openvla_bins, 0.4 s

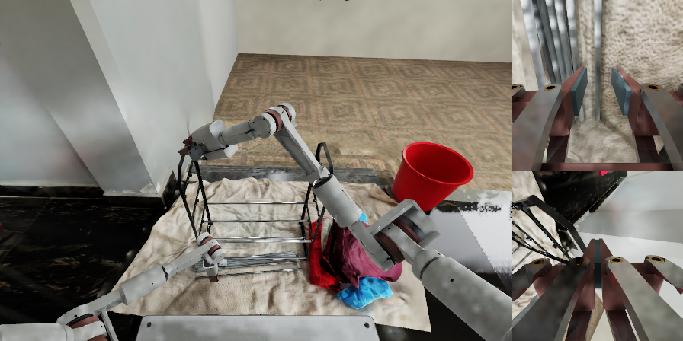R -205 -56 696, -70 10 71, -49 -79 -38, 0. L -165 427 1002, 0 67 75, 10 74 -66, 29. Base. Camera 1051, 0 -71 -71

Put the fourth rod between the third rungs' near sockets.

128 128 128 128 128 128 0 124 130 133 127 127 128 80 128 128 128
